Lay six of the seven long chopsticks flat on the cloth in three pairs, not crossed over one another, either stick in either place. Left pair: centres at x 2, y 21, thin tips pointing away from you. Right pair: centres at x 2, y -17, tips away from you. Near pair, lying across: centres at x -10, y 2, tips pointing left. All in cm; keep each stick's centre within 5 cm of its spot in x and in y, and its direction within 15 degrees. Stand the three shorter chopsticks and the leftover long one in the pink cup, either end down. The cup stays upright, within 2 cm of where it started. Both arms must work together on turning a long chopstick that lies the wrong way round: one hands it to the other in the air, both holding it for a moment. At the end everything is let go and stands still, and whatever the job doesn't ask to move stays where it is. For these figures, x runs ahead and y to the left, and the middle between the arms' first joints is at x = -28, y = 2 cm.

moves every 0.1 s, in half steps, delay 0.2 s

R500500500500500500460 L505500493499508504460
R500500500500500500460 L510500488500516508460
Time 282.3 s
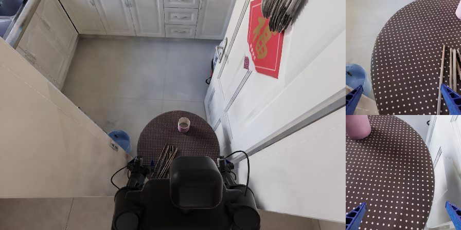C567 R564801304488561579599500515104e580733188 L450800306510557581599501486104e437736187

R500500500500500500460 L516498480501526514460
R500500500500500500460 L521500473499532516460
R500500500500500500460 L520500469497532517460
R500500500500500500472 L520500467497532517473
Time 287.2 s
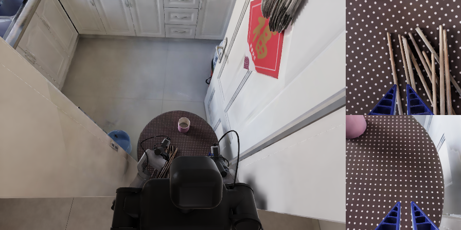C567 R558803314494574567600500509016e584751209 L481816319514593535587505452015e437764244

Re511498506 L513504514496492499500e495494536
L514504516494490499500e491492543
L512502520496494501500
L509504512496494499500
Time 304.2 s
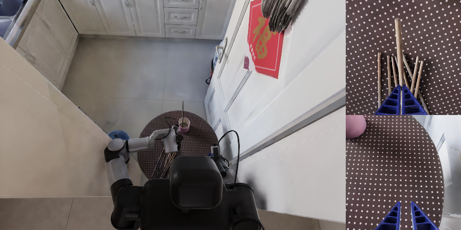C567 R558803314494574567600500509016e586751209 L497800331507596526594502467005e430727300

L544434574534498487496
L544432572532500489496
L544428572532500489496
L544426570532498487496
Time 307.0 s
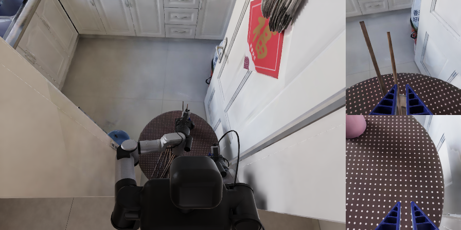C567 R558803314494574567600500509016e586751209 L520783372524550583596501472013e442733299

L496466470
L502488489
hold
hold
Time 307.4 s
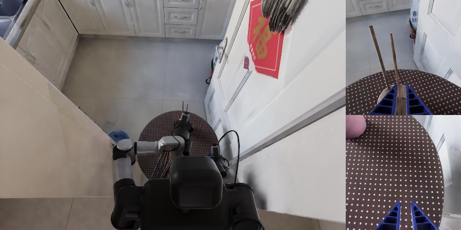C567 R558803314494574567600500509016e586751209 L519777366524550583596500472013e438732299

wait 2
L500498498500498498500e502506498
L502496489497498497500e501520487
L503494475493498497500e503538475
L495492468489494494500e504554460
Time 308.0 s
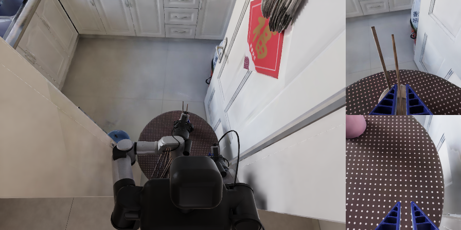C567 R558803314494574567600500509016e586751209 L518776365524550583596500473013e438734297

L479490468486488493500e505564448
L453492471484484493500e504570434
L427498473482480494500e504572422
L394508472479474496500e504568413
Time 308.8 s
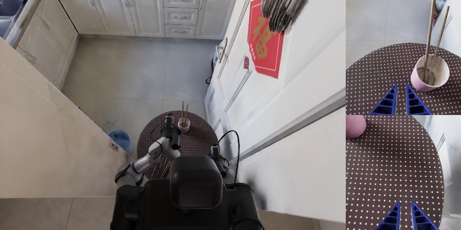C567 R558803314494574567600500509016e586751209 L488778352504570571600495500013e440757270

L375546433476474503500e508524425
L408534442480480502500e509514445
L443520463488488503500e505508468
L479508486e503504485
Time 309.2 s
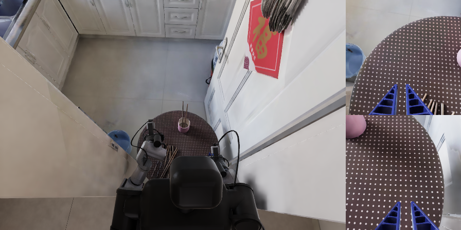C567 R558803314494574567600500509016e586751209 L464786340491580559599499516013e442763256

L497504495
hold
hold
hold
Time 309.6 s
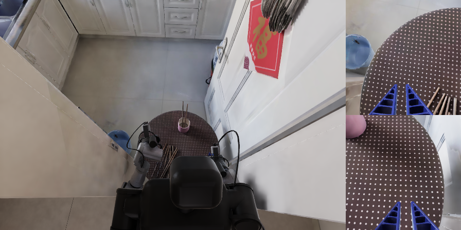C567 R558803314494574567600500509016e586751209 L459788337489582556598500519013e441764251

L492508479506504501500
L483516461513508501500
L475526440515508503500
L476524436519510502500e423468371
L479524439515508501500e430458384
L480522437513510501500
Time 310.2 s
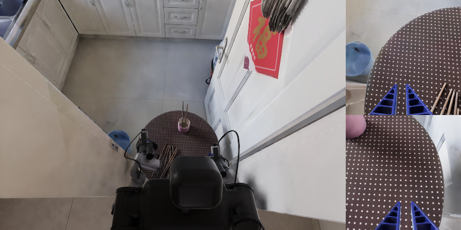C567 R558803314494574567600500509016e586751209 L455791328491573567599499513013e433761231

L482520436515508501500
L482522436513506501500
L492514461506506501500
L493512467504504501500
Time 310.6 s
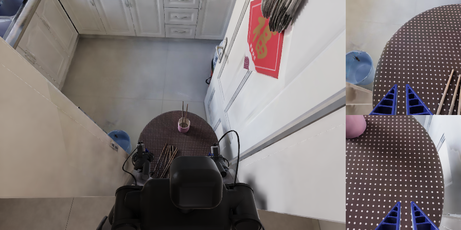C567 R558803314494574567600500509016e586751209 L451794318494566575600499508013e424751211

L492508471508504500500
L491516465504504501500
L492512473
L492508479502502502500
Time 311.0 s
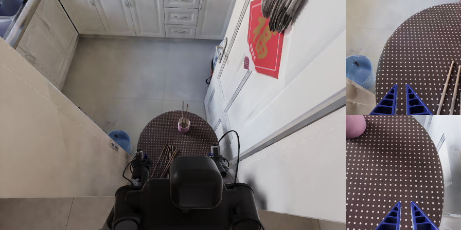C567 R558803314494574567600500509016e586751209 L450795311497561579600500504013e422742199

L493504485
L493508485502500500500
L495506487
L493506485502500502500
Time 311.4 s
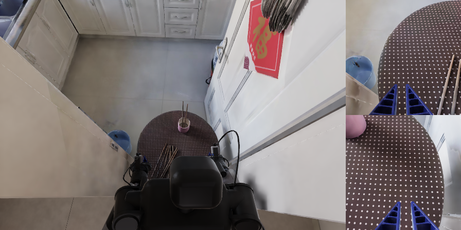C567 R558803314494574567600500509016e586751209 L449796308498559581600500502013e423737194

L494504489
L496506489502500500500
L497504495
L497504497
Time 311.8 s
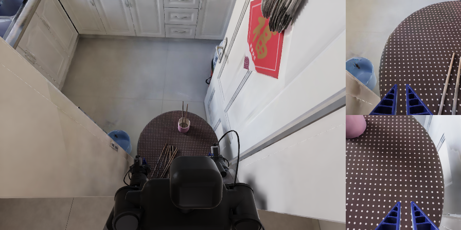C567 R558803314494574567600500509016e586751209 L448797305499557582600500502013e424735191

hold
hold
R492502502498500502500e499504504
R470512504496500509500e497510517
R440526507492502520500e497520533
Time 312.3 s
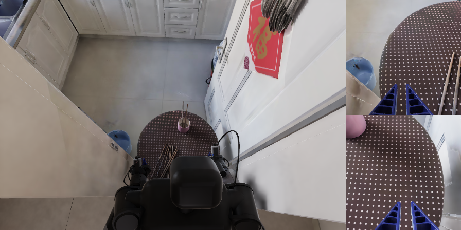C567 R557803314494574567600500509016e585751210 L448797305499557582600500502013e424734191

R412538509485502528500e494528550
R389542509480500533500e490534570
R371542507475500536500e489534584
R359542501469498537500e486532597
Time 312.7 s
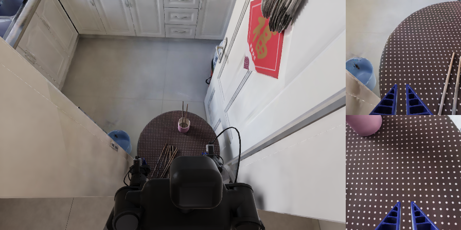C567 R540810316480578559598521506016e584756221 L448797305498557582600500502013e424734191

R353536492464496534500e480526609
R357532483459498527500e474518618
R368526475457498517500e469508625
R387522469455496508500e466496628
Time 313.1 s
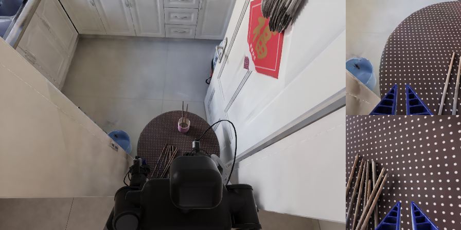C567 R510817314459583537589546496016e581761242 L448797305498557582600500502013e424734191

R409518468455498499500e461484625
R435514473457502491500e458472621
R459512478461506482500e457462614
R481508488468510474500e457454603
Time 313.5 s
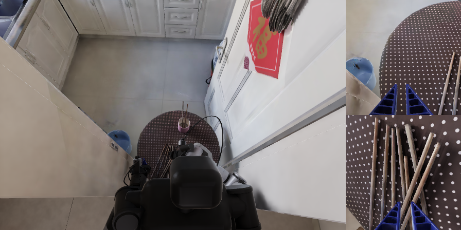C567 R490821306457590507588543479016e573758267 L448797305498557582600500502013e424734191

R498500498473512471500e456448591
R512496508479514470500e457446579
R518492517484516471500e461448566
R519488521488516472500e464452553
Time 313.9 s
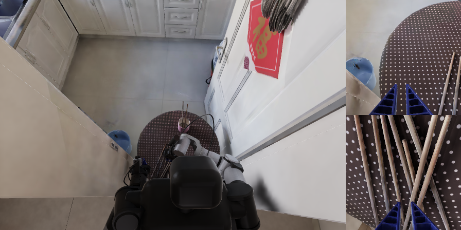C567 R488821305475596490591519463016e565749286 L448797305498557582600500502013e424734191

R517486521493514477500e470458539
R514488517496512482500e479468527
R510494510498508490500e489482515
R503498503e495494505
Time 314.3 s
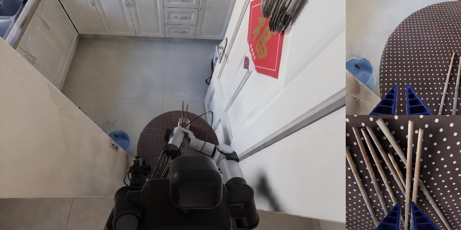C567 R492819309490598485588501452016e559741295 L448797305498557582600500502013e424734191

hold
hold
hold
hold
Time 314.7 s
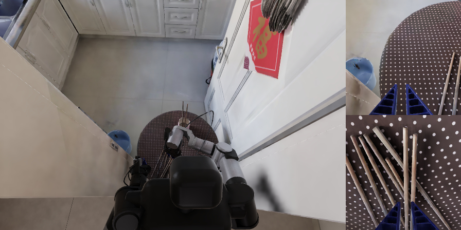C567 R492818309491598485587500451016e558740296 L448797305498557582600500502013e424734191

R500520500
R498538500
R500534498
R502522498
R500514500
R500510498e500490510
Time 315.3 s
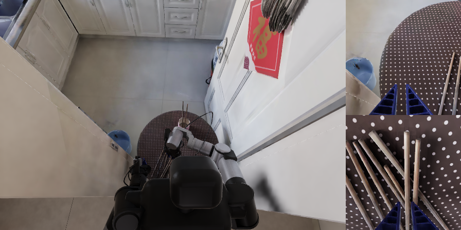C567 R492824309491598485587500451016e556740295 L448797305498557582600500502013e424734191

R500508498e501486512
R505506503
R502506502
R500506500
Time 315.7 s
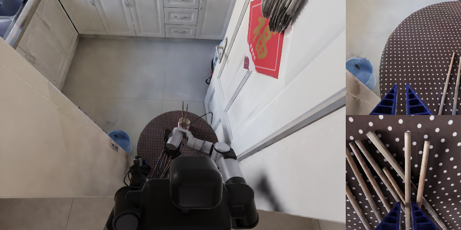C567 R492826309491598485587500451016e556739296 L448797305498557582600500502013e424734191

R500504498500500500485
R498500498500500500485
R498500498500500500495
hold
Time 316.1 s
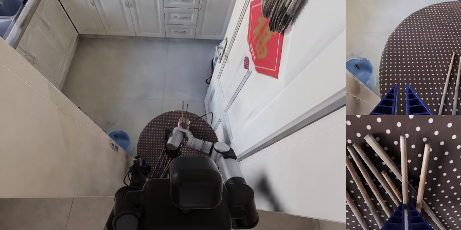C567 R492826309492598485587500451006e556739296 L448797305498557582600500502013e424734191

hold
R500494500
R500486500
R500472502
R498462500e512476520
R497456503e513472524
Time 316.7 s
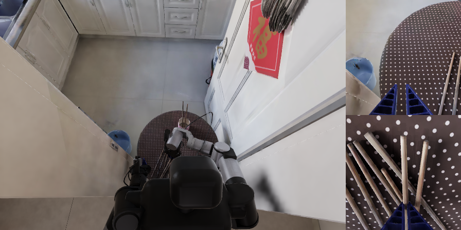C567 R492825309492599485587499451006e556739297 L448797305498557582600500502013e424734191

R501454504
R500470500
R496488501
hold
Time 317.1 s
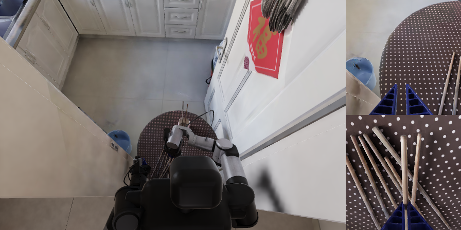C567 R492816309492599485587500451006e559734300 L448797305498557582600500502013e424734191

hold
R524500509500494500496
R550502516500488500496
R566504523500486500496
R564502521500484500496
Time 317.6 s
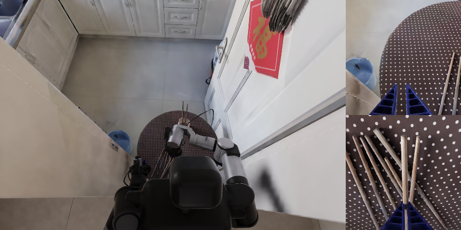C567 R497816311493599485589500455006e562734301 L448797305498557582600500502013e424734191

R564502521500486500496
R564504521498486500496
R566504521500484500496
R566504523500486500496
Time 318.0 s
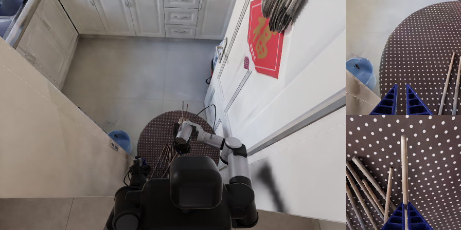C567 R511817315494599484594500466006e571732301 L448797305498557582600500502013e424734191

R566504521500486500496
R566504523500486500496
R566504523500486500496
R567504525500486500496
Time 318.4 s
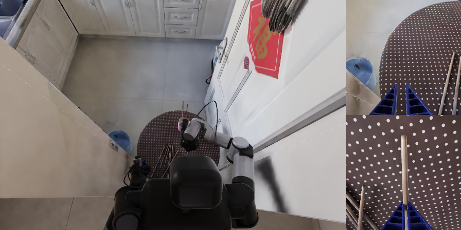C567 R523818320496599484597500476006e578730301 L448797305498557582600500502013e424734191

R567504525498486500496
R564504523500486500496
R567506525500486500496
R567506525500486500496
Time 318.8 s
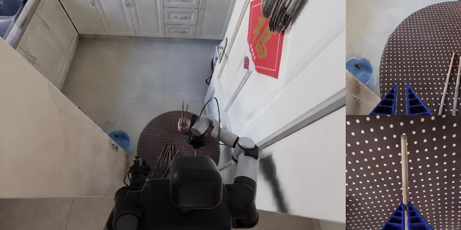C567 R539818325498599483599500489006e584728300 L448797305498557582600500502013e424734191

R567504525500488500496
R556520521500490500496
R547536519500492500496
R526526507
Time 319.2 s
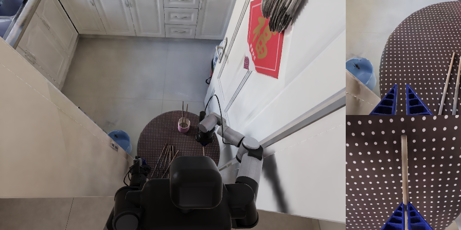C567 R550820330500599483600500499006e587726300 L448797305498557582600500502013e424734191

R510526500
R500532500
R503524497500500500514
R503508497500500500508
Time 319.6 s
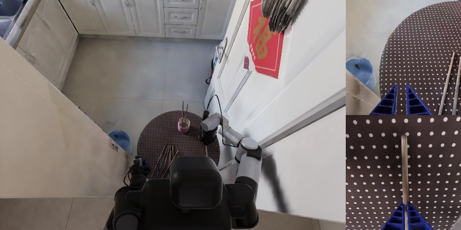C567 R555825332500599483600500502005e586728299 L448797305498557582600500502013e424734191

R504502499500500498505
hold
hold
hold
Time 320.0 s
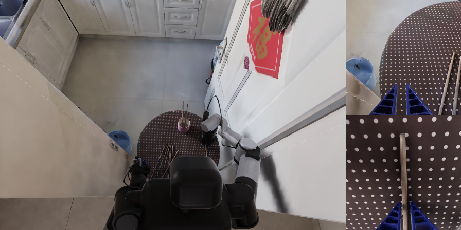C567 R555828331500598483600500501014e585729299 L448797305498557582600500502013e424734191

R500488500
R500476500
R500458502
R496446501
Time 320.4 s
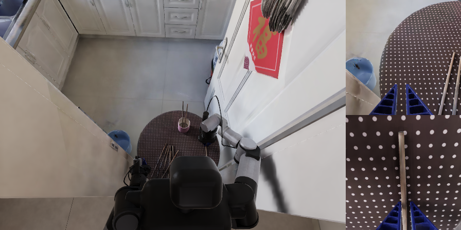C567 R556826331501598483600499501014e586728299 L448797305498557582600500502013e424734191

R495464503
R497488503
hold
hold
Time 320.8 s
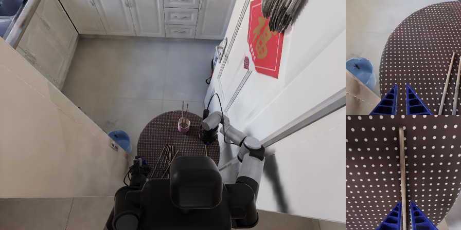C567 R555819331501599483600499501014e589725300 L448797305498557582600500502013e424734191

R476500491500506502500
R452500486500514502500
R435502481500516502500
R430502480500516502500
R437502481500514502500
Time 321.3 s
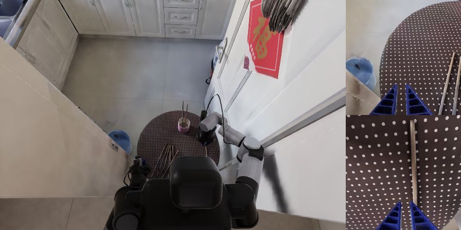C567 R548819329499599483600499492014e587726300 L448797305498557582600500502013e424734191

R437502481500516500500
R432502480500518500500
R437500481500516502500
R439500484500516502500
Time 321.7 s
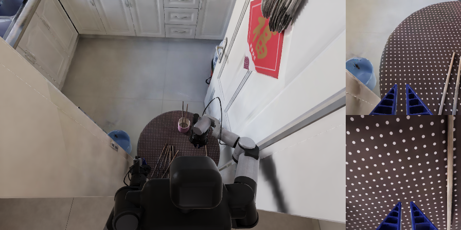C567 R536819325497598483598499480014e583729300 L448797305498557582600500502013e424734191

R433502482500516500500
R435502483500516502500
R439502482500516502500
R439502482500516500500
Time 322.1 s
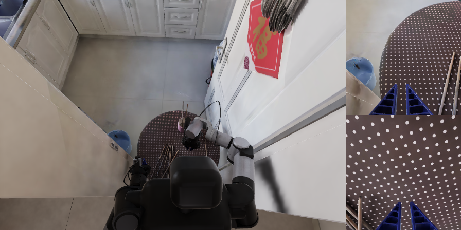C567 R521819321494598483594500466014e576731301 L448797305498557582600500502013e424734191

R441500480500514500500
R467500491502508500500
R474502493502506500500
R470502492500508500500
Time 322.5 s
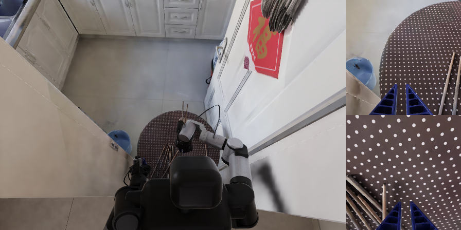C567 R511820318493598484590500457014e570733301 L448797305498557582600500502013e424734191

R469500490500508502500
R479502496500508500500
R480500494
R483500496500504500500
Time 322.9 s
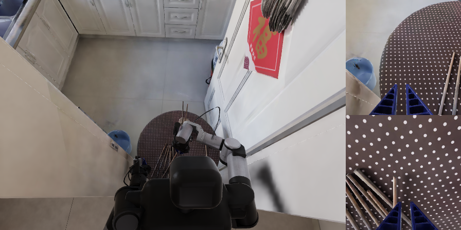C567 R505820316492598485588500452014e567734300 L448797305498557582600500502013e424734191

R487500499
R489502498500502500500
R489502498502504500500
R489502496
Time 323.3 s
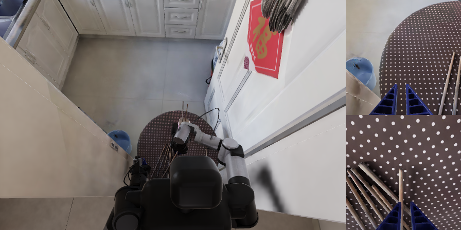C567 R502820315492598484586499450014e565734300 L448797305498557582600500502013e424734191

R489500494500502502500
R493500497
hold
hold
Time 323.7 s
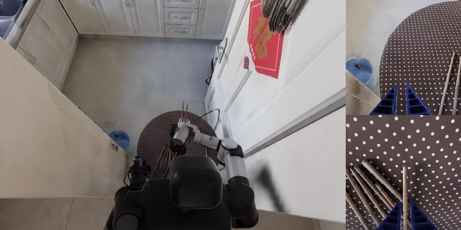C567 R501820315491599485585500448014e564735300 L448797305498557582600500502013e424734191

hold
R498520500
R498538500
R502538498
R503528497
R502518498
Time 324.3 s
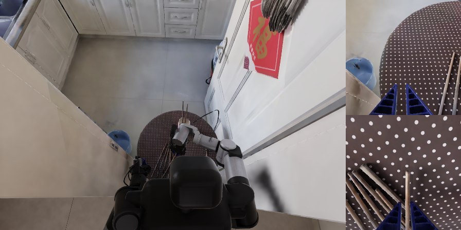C567 R500824315490598486585501448014e563736299 L448797305498557582600500502013e424734191

R502514498
R500508500500498498487
R502504500500498498487
hold
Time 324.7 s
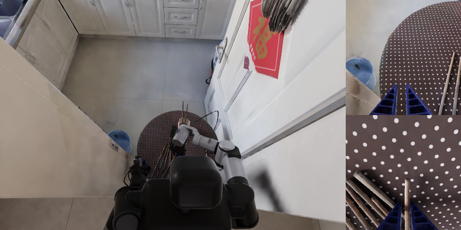C567 R500828315491598485585500448009e562737298 L448797305498557582600500502013e424734191

R500498500
R502500500
R502492500
R502486500
R500474500
R498464500
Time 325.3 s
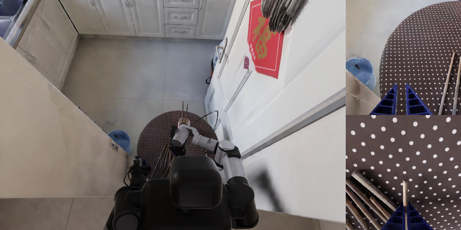C567 R501827314492599485586500448005e562737299 L448797305498557582600500502013e424734191

R497454503e516474517
R498450502e516472519
R500472502
R500492498
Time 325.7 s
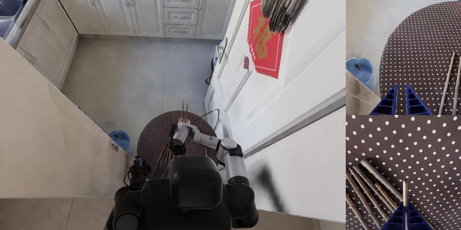C567 R501818315491599485585500448005e564734301 L448797305498557582600500502013e424734191

hold
hold
hold
hold
